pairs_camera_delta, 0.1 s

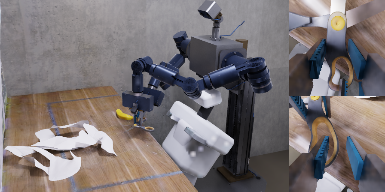R -24 108 1854, -39 90 -21, -78 -21 58, 23. L -33 139 1797, 0 93 36, -88 -17 45, 28. Camera 825, 0 -94 -34

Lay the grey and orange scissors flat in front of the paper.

R: position x=+5 y=-22 z=+7 rotation rx=-0.2 ry=-0.3 rz=+0.0 grip=-1 | L: position x=-1 y=+5 z=+1 rotation rx=+0.0 ry=+0.0 rz=+0.0 grip=-28
